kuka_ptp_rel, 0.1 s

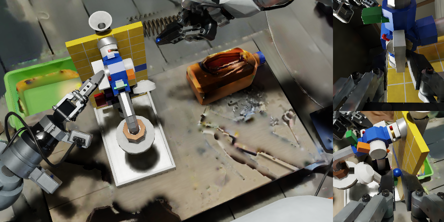R joints 51 23 -87 102 69 -19 -45, 494 -125 328, 23 74 -63, 96 -27 4, 11. L joints -27 -42 109 -98 28 10 -61, 486 11 291, 40 -89 21, 38 -5 -93, 24. Camera 100 30 984, 35 -15 -92, -39 -92 0

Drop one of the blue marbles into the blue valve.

R: PTP_REL {A1 -0.32, A2 0.83, A3 0.70, A4 -0.36, A5 1.66, A6 0.33, A7 0.95}
R: GRIP(0.0)
L: GRIP(24.2)
